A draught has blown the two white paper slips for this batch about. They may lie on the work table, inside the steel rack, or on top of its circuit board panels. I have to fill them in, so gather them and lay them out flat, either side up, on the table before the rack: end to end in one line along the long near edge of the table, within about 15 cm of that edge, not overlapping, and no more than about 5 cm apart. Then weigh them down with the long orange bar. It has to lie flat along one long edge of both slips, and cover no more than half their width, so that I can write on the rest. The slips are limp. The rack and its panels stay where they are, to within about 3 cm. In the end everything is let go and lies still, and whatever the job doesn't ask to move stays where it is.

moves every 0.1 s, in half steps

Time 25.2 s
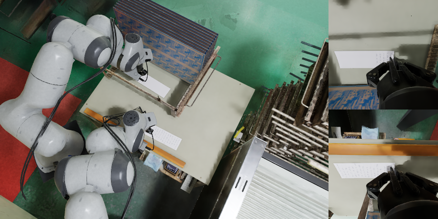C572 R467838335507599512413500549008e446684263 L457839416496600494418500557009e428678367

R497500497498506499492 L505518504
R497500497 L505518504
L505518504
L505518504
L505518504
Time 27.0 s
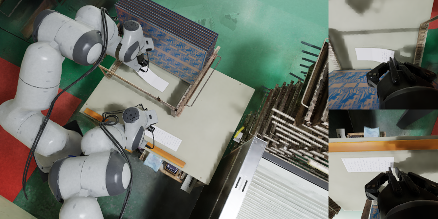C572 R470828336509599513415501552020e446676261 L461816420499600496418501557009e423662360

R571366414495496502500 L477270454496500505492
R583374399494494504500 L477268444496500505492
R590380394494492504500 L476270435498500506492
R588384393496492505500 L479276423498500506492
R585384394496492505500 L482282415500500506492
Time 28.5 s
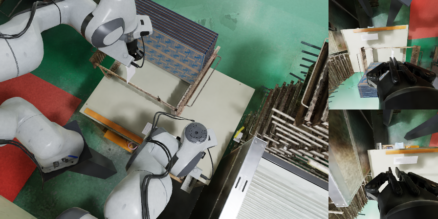C572 R522773292501600501416500554020e465634221 L463724371497600496417499556009e381624297

R568404426497490503500 L452608322503492497492
R566412436497490501500 L464646348504490495492
R545436458500492500500 L484672377505490493492
R523458479501492498500 L502682397505490493492
R507476492501492498500 L523684415504492495492
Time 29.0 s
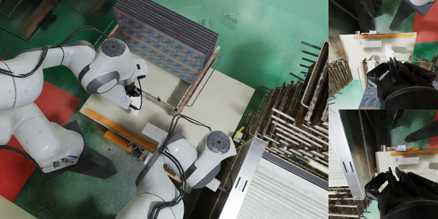C572 R532761283499600500416499553020e465630211 L460751347499600499415500553009e376625291

R501486498499490497500 L543684424503492497492
R500490500499490497500 L550678440501494498492
R500488500499492497500 L553674452
R499488502501494498500 L500644489
R500490500 L448614527
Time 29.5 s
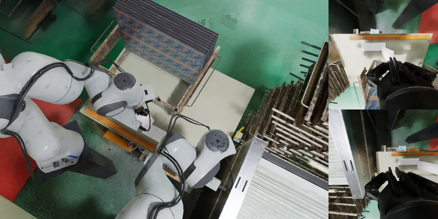C572 R532761283499600499414500551020e465629211 L464780339501600501414500551009e400625309

R501492498 L411594557
R501496496 L386584575
R501498496 L378588574
L377598565
L385614558
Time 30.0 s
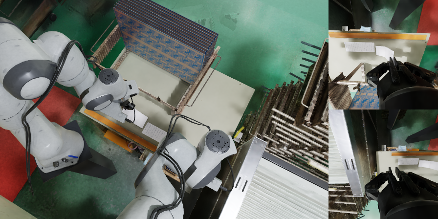C572 R532759282500600499414500550020e465629210 L445797352501600500412501548009e411632328

L391626552
L397636549499506502492
L402644552499506502492
L410644553499506502492
L417644551499506502492
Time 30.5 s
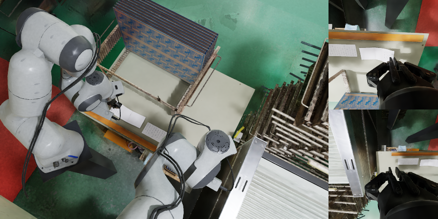C572 R532760282500600499413500550020e465629210 L426819361500600500412500547009e423651351

L428630545500508500492
L440614538500508500492
L456586530500508500492
L469562524500508500492
L484534518501506498492
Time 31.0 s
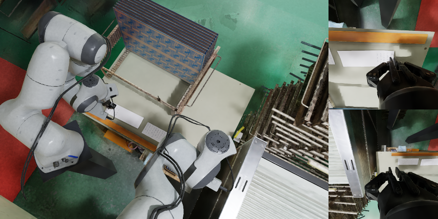C572 R532760282499600499413500550020e465629210 L417836366500600500412500547009e425672367

L493514512501506498492
L497500507501506498492
L498494506501506498492
L496492505500506500492
L497492503500506500492
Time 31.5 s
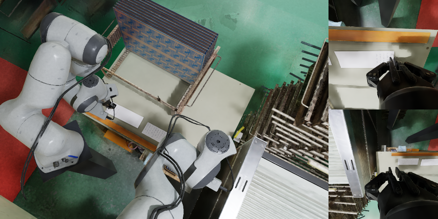C572 R532760282499600499413500550020e465629210 L416839367500600500412500548009e425675368

L497492503
L497494503
L497494501
L499494502
L500494500
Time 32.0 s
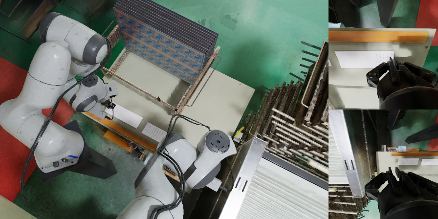C572 R532760282499600499413500550020e465629210 L416838368500600500413500550009e424675368

L502494501
L501496498
L500496496
L498498495
L498498495
L498498495
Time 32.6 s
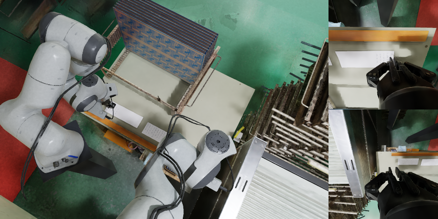C572 R532760282499600499413500550020e465629210 L416838368500600501413500550009e424674368

L498498495
hold
hold
hold
hold
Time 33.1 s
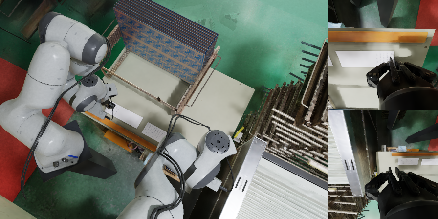C572 R532760282500600499413500550020e465629210 L416838367500600500413500550009e424674368

hold
L499500497500502500492
L497500492
L495500491500504500492
L496500490
L496500494
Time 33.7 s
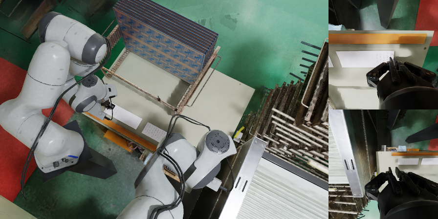C572 R532760282500600499413500550020e465629210 L415837366500600499414500550009e424674368

hold
L500500500503504499514
L501498503503504499512
L501492503503504499511e494494500
L501484503503502499509
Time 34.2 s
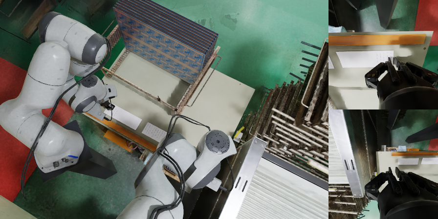C572 R532760282500600499414500550020e465629210 L415837366499600499414500552020e424674368

L501456503
L501432503
L516424487501476498500
L529424471500456500500
L554436444497438501500
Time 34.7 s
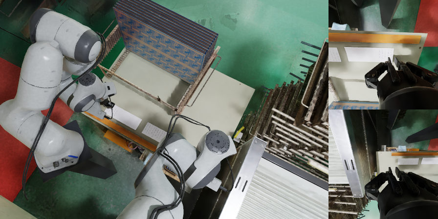C572 R532760282500600499414500550020e465629210 L417828364501600501410500544020e423664363

L579448420497430501500
L586460414497428503500
L585470415497426503500
L571478429497424503511
L559482444499424504511
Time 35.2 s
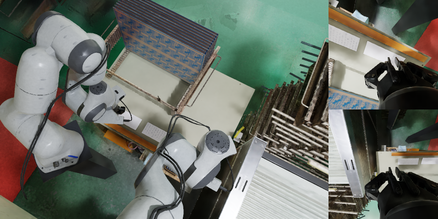C572 R532760282500600499414500550020e465629210 L431822350500600499400500504027e429656352

L547484452499422504516
L544484455499422502508
L551484443499422502515
L557482432499422502508
L569482418499424502512
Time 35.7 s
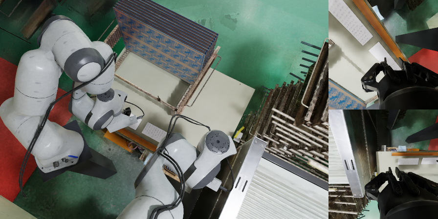C572 R532760282500600499414500550020e465629210 L438820340499600498408498461048e433654345

L579480409499424502506
L580484411499424502500
L580488418497422501500
L567496439497422501500
L554502455497422501500
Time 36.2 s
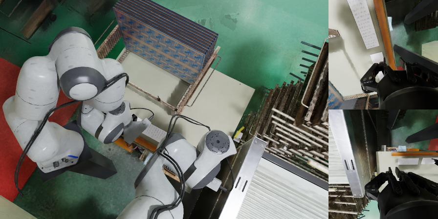C572 R532760282500600499414500550020e465629210 L448817327498600498430497429053e439651333

L538504474497442501500
L527504485498460499500
L520506488498476499500
L517506490498484499500
L515506489498486499500
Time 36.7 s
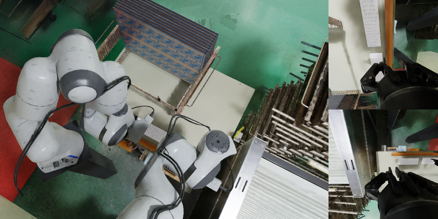C572 R532760282500600499414500550020e465629210 L450817325498600498446497416053e440651331

L517506490498488499500
L515506489498490499500
L510506491498494499500
L504506495
L501506498
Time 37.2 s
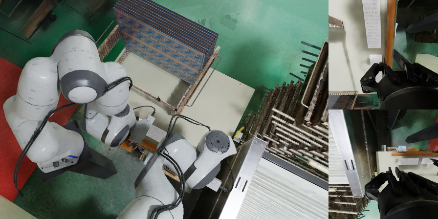C572 R532760282500600499414500550020e465629210 L453817323498600497450496413053e440652331

L497504501
hold
L499498504
L500498506
L500498506
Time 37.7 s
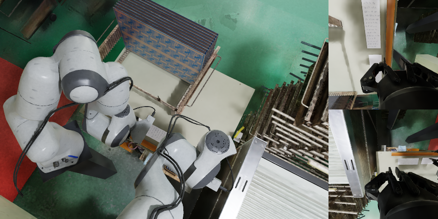C572 R532760282500600499414500550020e465629210 L452818323498600496451496413053e441652332

L500498504
L500498504
hold
hold
hold
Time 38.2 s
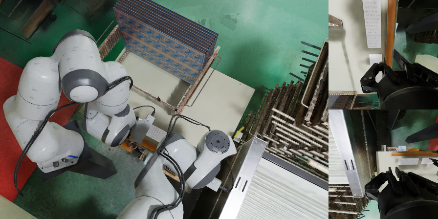C572 R532760282500600499414500550020e465629210 L452818324498600497451496413053e440652332

hold
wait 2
L499528497
L499556497
L500572496
L500584494
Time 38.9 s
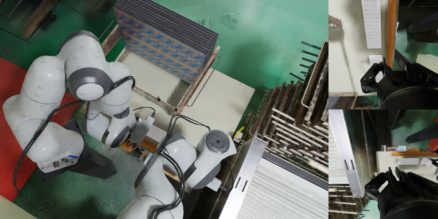C572 R532760282500600499414500550020e465629210 L452821324499600498450497414053e443656334

L500584494
L501576498
L501558503
L500550506e524550510
L499542508e521540502
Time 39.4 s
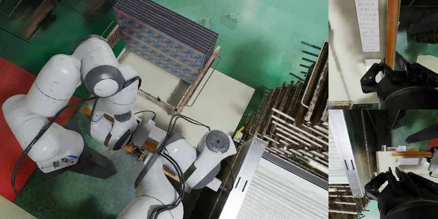C572 R532760282500600499414500550020e465629210 L453832322499600496450496414053e448669341

L497538507
L498532506
L497532501
L497532501
L497530503
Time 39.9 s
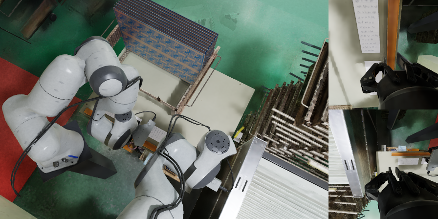C572 R532760282500600499414500550020e465629210 L453835322499600496449496414053e449673343

L497528503e523522481
L497526503e521520478
L497522503
L495516502
L497514503
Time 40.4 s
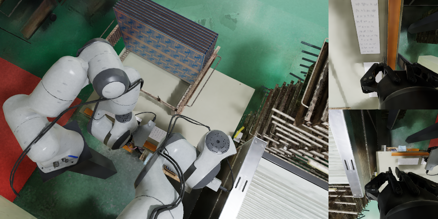C572 R532760282500600499414500550020e465629210 L453837322499600496449496414053e450675342

L497512503
L496512505503498503460
L495510502501498503460
L496508499501498503460
L499504497499498502460
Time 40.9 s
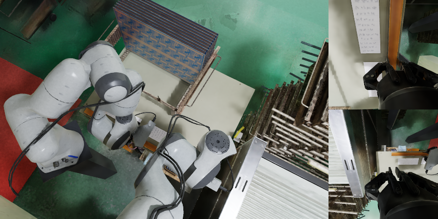C572 R532760282500600499414500550020e465629210 L453839323499600497450497413032e452676340

L498502499499500502469
L498502499497500501469
L498502499497500501469
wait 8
L498490499
L499476497
L499468508
L499458519500498500490
L496460542
L493462555
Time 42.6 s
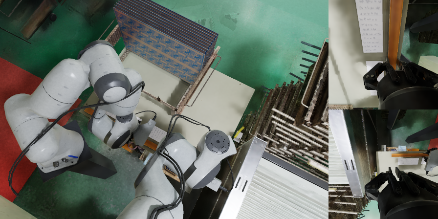C572 R532760282500600499414500550020e465629210 L453838326499600499451498413032e451675340

L490466548
L489472545498498499490
L488476541
L490478537
L490480530
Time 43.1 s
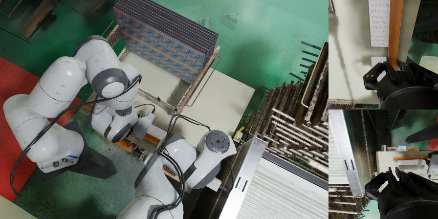C572 R532760282500600499414500550020e465629210 L452837334499600500453500411032e449673342

L493486523
L496492516496504500490
L498496510496506500490e490490509
L499496508496506500490
L500500506
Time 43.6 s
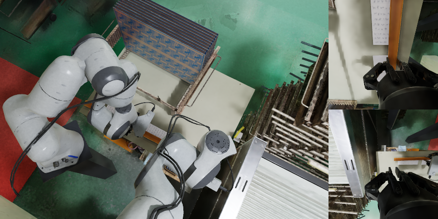C572 R532760282500600499414500550020e465629210 L452837336499600500452499412032e448673344

L499502504
L500504500
L498504499
hold
hold
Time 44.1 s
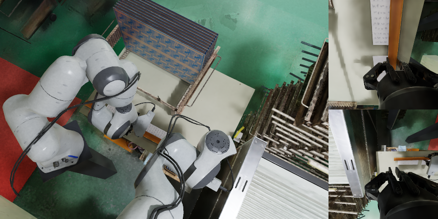C572 R532760282500600499414500550020e465629210 L452839336499600499452499412032e448674344

hold
hold
hold
hold
hold
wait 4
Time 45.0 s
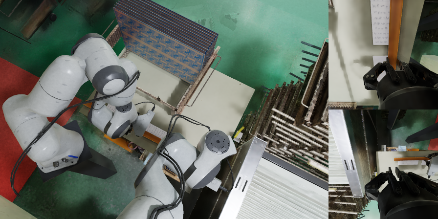C572 R532760282500600499414500550020e465629210 L452839336499600498452498412032e448674345

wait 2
L501498496
L501498496
L501498496
L501498496
L501498496
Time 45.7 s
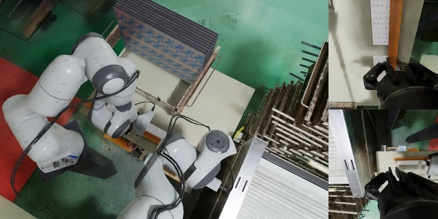C572 R532760282500600499414500550020e465629210 L452839336499600498452498413032e448674345

L501498496
hold
hold
hold
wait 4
L499498504
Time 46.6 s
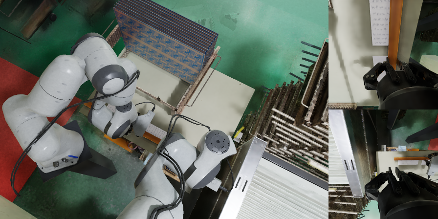C572 R532760282500600499414500550020e465629210 L452839336499600498451497413032e448673345

hold
hold
hold
hold
hold
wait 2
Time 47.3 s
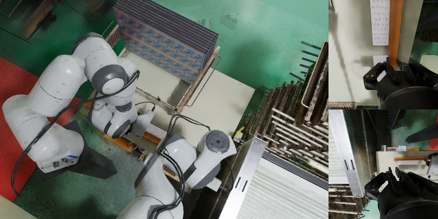C572 R532760282500600499414500550020e465629210 L452838336499600498452498413032e448673345

hold
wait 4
L500500500500500500514
L500498500500500500514
L500496500500500500514
L498494499500500500508
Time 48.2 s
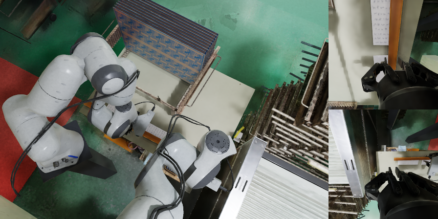C572 R532760282500600499414500550020e465629210 L452838336499600498451498413046e447672345

L498484499
L499474497
L498448495
L496424490
L496400483
